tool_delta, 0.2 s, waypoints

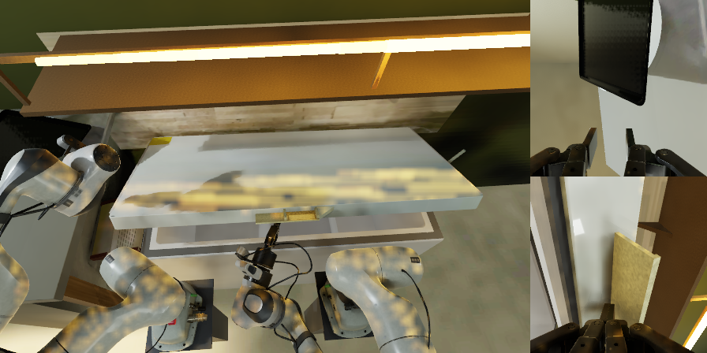R 44 946 397, 36 -18 92, -7 -98 -17, 0. L -678 734 440, -84 52 13, 52 85 -9, 34. Camera 1152, 0 85 52, 100 0 0

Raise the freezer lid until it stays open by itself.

R509567545490499499499 L500500500500500500501
